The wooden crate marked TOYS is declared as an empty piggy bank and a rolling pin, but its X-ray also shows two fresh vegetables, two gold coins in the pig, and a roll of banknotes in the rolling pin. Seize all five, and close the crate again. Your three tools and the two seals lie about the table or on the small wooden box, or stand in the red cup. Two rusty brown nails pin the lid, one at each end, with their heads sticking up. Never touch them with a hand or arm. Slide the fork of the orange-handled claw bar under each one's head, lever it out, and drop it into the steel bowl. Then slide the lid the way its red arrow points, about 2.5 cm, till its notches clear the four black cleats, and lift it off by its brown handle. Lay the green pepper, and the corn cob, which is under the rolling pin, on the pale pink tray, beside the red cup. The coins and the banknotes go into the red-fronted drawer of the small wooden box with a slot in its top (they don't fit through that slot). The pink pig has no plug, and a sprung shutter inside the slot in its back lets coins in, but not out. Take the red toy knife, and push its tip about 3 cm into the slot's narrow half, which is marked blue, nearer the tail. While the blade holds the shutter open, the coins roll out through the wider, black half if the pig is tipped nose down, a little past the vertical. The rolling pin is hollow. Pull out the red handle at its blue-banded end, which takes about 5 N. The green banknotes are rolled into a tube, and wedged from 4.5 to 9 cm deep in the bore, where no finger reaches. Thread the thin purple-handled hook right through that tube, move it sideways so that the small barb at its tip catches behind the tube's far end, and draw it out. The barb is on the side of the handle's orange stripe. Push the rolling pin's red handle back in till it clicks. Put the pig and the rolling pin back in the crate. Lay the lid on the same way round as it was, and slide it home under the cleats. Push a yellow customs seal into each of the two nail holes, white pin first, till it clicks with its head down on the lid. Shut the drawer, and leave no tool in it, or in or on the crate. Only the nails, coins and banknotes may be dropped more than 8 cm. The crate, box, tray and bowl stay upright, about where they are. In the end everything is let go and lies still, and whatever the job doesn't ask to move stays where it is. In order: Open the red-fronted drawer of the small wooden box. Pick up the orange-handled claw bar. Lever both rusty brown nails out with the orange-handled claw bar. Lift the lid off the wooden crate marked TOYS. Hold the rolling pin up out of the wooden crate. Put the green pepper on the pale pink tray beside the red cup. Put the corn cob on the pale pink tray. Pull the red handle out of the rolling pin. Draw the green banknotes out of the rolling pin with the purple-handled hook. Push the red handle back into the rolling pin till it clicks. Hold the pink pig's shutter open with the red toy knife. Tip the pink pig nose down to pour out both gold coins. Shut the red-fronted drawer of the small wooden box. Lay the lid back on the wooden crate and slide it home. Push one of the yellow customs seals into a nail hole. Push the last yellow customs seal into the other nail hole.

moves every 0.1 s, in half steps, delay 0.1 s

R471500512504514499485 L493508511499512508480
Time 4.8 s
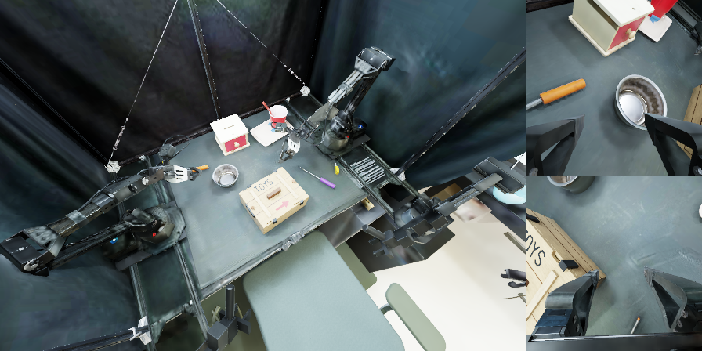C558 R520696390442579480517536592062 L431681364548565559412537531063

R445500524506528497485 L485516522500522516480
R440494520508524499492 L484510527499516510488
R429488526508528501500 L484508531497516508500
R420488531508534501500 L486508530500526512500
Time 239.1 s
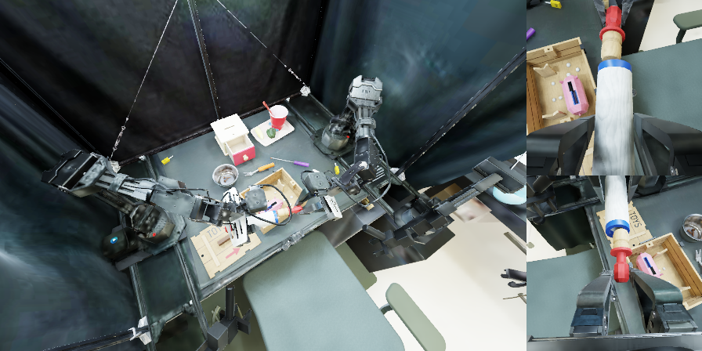C558 R526650307428567480475502597019 L499650298556582514475501597039

R501514494
R501514494
R501516494
R501514494
R501512496
R501514496
R501514494
R501514496
R501512494
R503514494
R501512494
R501514496
R501514496
R501514496
R501514496
R503514495
R501512496
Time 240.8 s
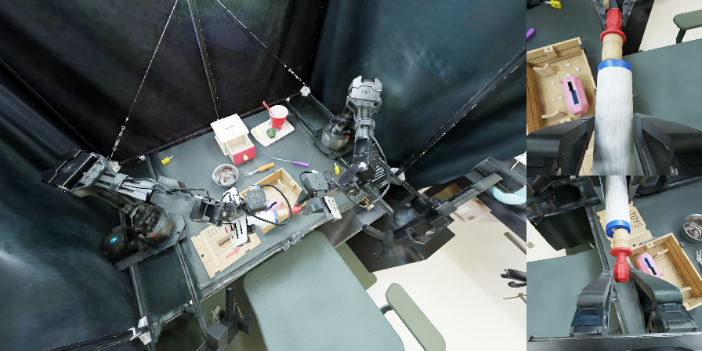C558 R526650306429567480475502597019 L499650298556582514475501597039

R502506498
R502504498
R502504498
R502504498
R502504498
R502504498
hold
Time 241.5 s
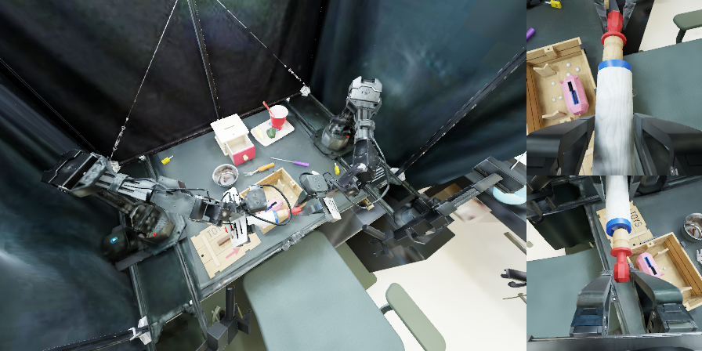C558 R526651306429568481475501597019 L499650298556582514475501597039

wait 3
R500502498
R497504496
R495504495
R493502495
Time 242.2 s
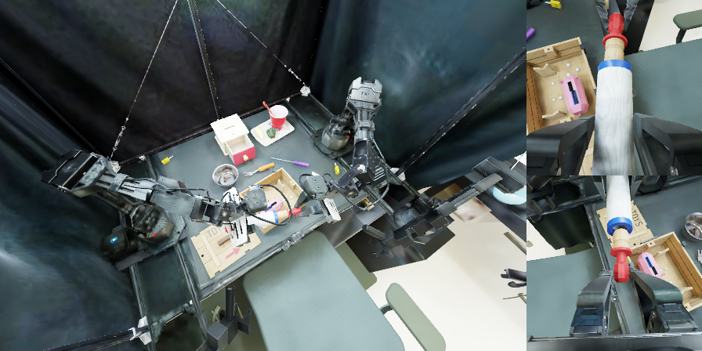C558 R526652305429568481475501597019 L499650298556582514475501597039

R490502497
R488500500
R482500501
R478500501502500500490
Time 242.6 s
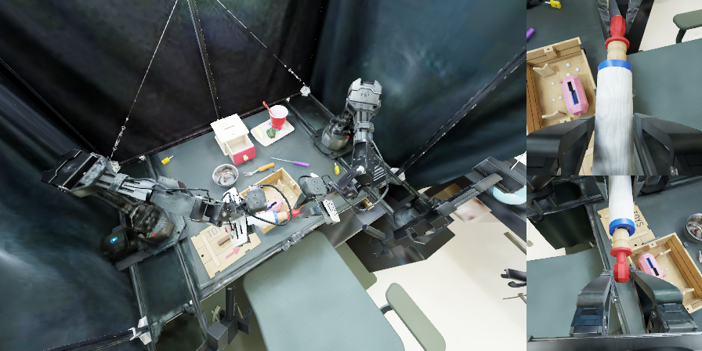C558 R525652304429568480474501597019 L499650297556582514475501597039

R480500501
R476500503500500502490 L499500504
R480504501 L501500504
R482502501
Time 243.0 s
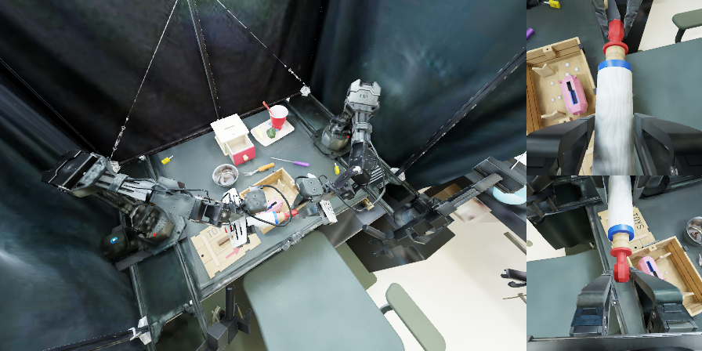C558 R523652304429568480473501596019 L499650297556582514475501597039

R482502501500498502490
R480504501
R478502501 L501500506
R476502501 L501500506
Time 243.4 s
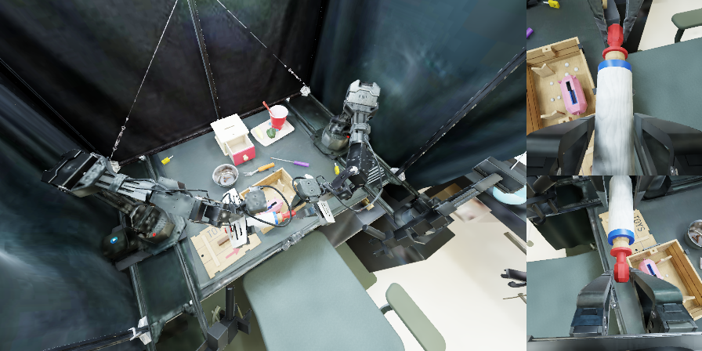C558 R521652303429567479472501596019 L499650297556582514475501597039

R476502499 L501500504
R478502499 L501500504
R476502501 L501500506
R476500499 L499500504
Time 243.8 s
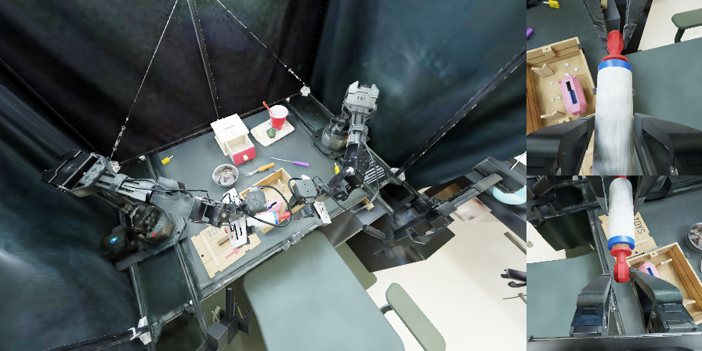C558 R518652303429567479472500596019 L499650297556582514475501597039

R478500499 L499500504
R480502499
R474500500 L501498506
R500500500 L501498508
